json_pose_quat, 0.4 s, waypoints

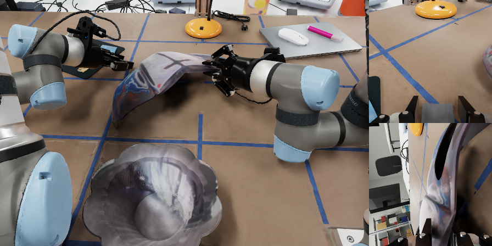R 507 -14 87, 67 66 -34, -33 -15 -93, 22. L 624 249 18, 62 -56 -56, -67 -74 0, 49. Camera -68 11 481, 68 5 -73, 6 -100 -1
{"right": {"position": [0.507, -0.014, 0.087], "rotation": [0.540, -0.735, 0.364, -0.189], "gripper": 0.022}, "left": {"position": [0.624, 0.249, 0.018], "rotation": [0.170, 0.823, -0.317, 0.439], "gripper": 0.049}}

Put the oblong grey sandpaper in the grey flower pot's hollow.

{"right": {"position": [0.506, -0.015, 0.085], "rotation": [0.538, -0.736, 0.366, -0.187], "gripper": 0.000}, "left": {"position": [0.626, 0.245, 0.017], "rotation": [0.170, 0.823, -0.318, 0.439], "gripper": 0.048}}
